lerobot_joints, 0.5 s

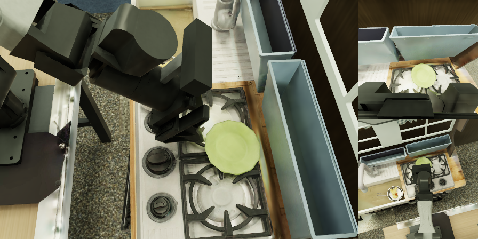R joints -14 79 34 7 -4 -5, 343 -75 65, 78 -12 -62, -13 -99 3, 51. Camera 303 -299 524, 2 45 -89, 100 -8 -1
{"j1.pos": -13.6, "j2.pos": 79.3, "j3.pos": 34.3, "j4.pos": 6.8, "j5.pos": -3.8, "j6.pos": -5.3, "grip.pos": 70}

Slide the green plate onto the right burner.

{"j1.pos": -11.7, "j2.pos": 97.2, "j3.pos": 48.3, "j4.pos": 6.2, "j5.pos": -4.2, "j6.pos": -5.8, "grip.pos": 70}
